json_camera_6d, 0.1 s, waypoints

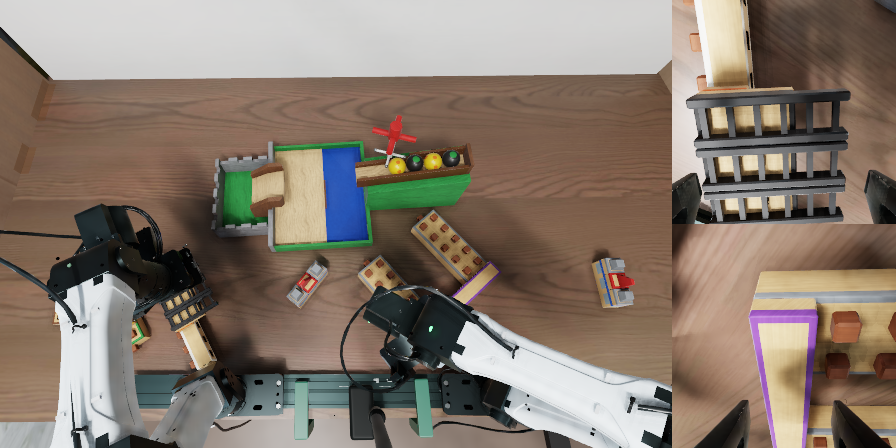R 179 189 694, 24 18 95, -62 -73 29, 38. L -292 111 679, -3 22 98, 87 -48 14, 79. Camera 806, -2 -34 -94
{"right": {"position": [0.179, 0.189, 0.694], "rotation": [-0.743, 0.665, 0.067, -0.623, -0.725, 0.294], "gripper": 0.038}, "left": {"position": [-0.292, 0.111, 0.679], "rotation": [-0.499, -0.849, 0.173, 0.866, -0.481, 0.137], "gripper": 0.079}}

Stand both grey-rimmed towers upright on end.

{"right": {"position": [0.182, 0.162, 0.671], "rotation": [-0.816, 0.576, 0.048, -0.546, -0.796, 0.259], "gripper": 0.037}, "left": {"position": [-0.267, 0.081, 0.681], "rotation": [-0.541, -0.819, 0.189, 0.840, -0.534, 0.095], "gripper": 0.089}}
